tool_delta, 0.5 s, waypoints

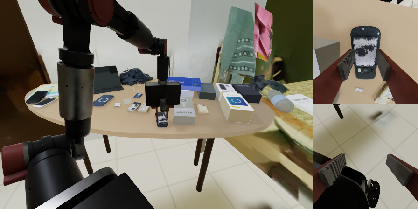R 373 755 -3, 23 81 55, 91 2 -41, 70. L 22 335 511, 0 100 -1, -100 0 -9, 35. Base. Head 47 28. Camera 364, 0 47 88, 100 0 0

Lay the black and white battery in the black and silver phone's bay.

R500500500500500500500 L500500500500500500519 B500500500 E499500
